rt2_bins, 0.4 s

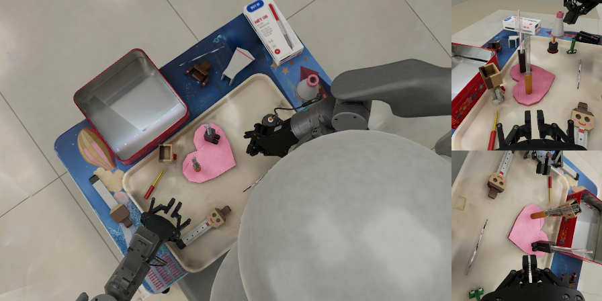R 220 -76 135, 22 59 -78, 80 35 49, 2. L 227 120 67, 38 -86 -35, -91 -41 0, 9. Camera 107 74 1241, 13 -9 -99, -59 -81 0

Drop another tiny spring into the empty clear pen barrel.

0 130 138 148 176 144 97 255 128 128 128 128 128 128 225
